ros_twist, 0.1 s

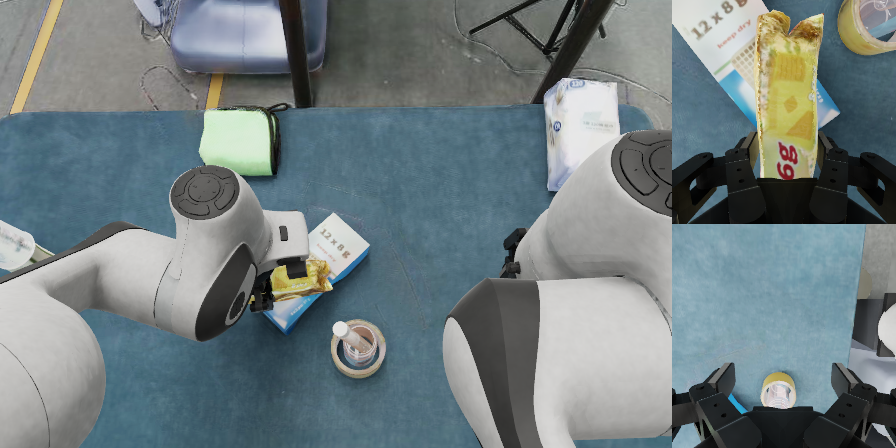R 330 -251 308, -2 -3 -100, -100 -1 2, 85. L 434 79 121, 0 -2 -100, -99 -13 0, 49. Camera 207 -53 880, 39 2 -92, -2 -100 -3

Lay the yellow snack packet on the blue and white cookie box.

right_twist: {linear: {x: 0.000, y: 0.000, z: 0.000}, angular: {x: 0.00, y: 0.00, z: 0.00}}
right_gripper: {position: 0.085}
left_twist: {linear: {x: 0.046, y: -0.074, z: 0.000}, angular: {x: 0.03, y: 0.01, z: 0.74}}
left_gripper: {position: 0.049}
